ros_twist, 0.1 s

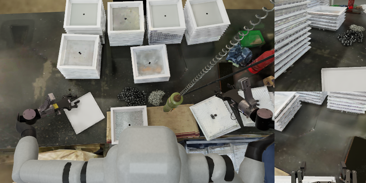R 362 -428 162, 74 33 -59, 39 -92 -2, 71. L 381 367 17, 44 -79 -43, -87 -49 -1, 28. Camera 45 30 1207, 30 -2 -96, -4 -100 0

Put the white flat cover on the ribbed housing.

right_twist: {linear: {x: 0.000, y: 0.000, z: 0.000}, angular: {x: 0.00, y: 0.00, z: 0.00}}
right_gripper: {position: 0.071}
left_twist: {linear: {x: 0.005, y: 0.000, z: 0.000}, angular: {x: 0.00, y: 0.00, z: 0.00}}
left_gripper: {position: 0.000}
